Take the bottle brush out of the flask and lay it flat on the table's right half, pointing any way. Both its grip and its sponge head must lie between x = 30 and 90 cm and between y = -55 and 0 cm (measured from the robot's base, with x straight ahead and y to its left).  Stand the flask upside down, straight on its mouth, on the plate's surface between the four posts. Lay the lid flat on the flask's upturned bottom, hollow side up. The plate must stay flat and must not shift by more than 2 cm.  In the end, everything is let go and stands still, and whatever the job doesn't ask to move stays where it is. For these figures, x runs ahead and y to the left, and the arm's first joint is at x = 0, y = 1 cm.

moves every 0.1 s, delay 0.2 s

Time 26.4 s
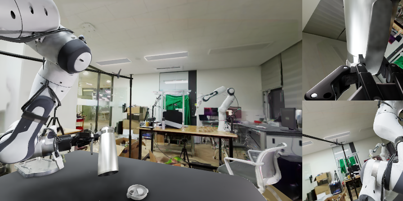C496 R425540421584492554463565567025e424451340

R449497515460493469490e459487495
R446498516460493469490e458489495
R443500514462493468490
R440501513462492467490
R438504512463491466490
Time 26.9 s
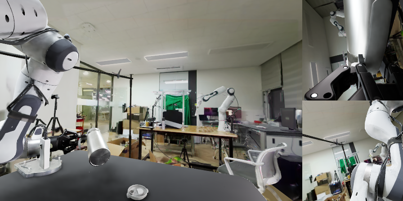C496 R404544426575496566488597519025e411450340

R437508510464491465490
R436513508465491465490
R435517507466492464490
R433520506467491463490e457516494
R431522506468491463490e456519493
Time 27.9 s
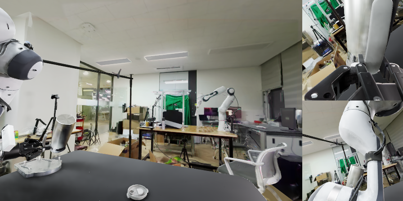C496 R349557431551506586571552453025e382460337

R441528513478490466490
R454524513485494477490
R465520513492497486490
R481513512497500494490
R492507510499501497490e489516494
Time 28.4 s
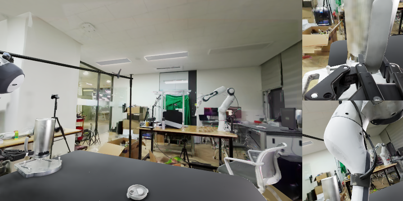C496 R325567432542513590590504457025e371471333

R500502509e493508496
R503499508
R503497506
R503497504
R502497503
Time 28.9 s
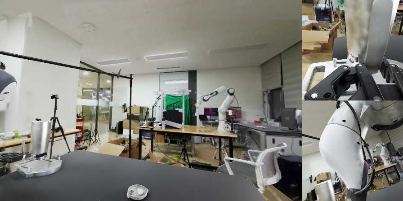C496 R321570434542513590591500458025e368477332

R501498501
hold
hold
hold
hold
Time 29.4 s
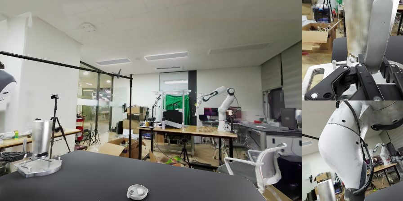C496 R321569435543513589590500457025e367478331

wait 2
R500511501
R500524503
R500528502
R500530502
R499525501
R498520502
R497513503
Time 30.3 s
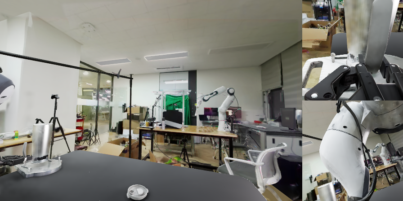C496 R322575435542514589590499457025e367481331

R497508504
R498506504
R499505503
R499505502
R499505502
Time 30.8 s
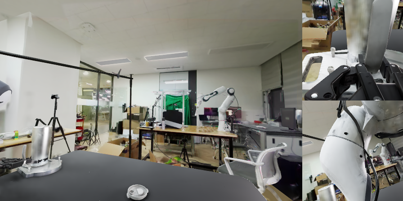C496 R322578435543514589590499457025e366485330

R499504502
R499503502
R499501501
hold
hold
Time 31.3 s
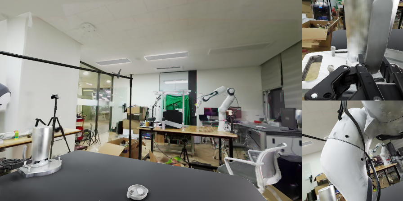C496 R321580436543513589590500457025e366487330

hold
hold
R500500499500500500524
R500500499500500500524
R500500499500501500524
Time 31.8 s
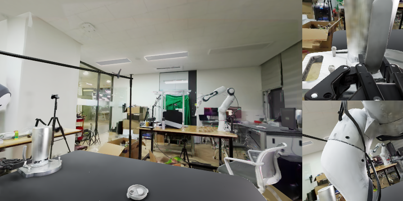C496 R321580436542512590590500457025e366487330

R501501498499501501518
R502502497499501500510
R503503497
R503503498
R503503498
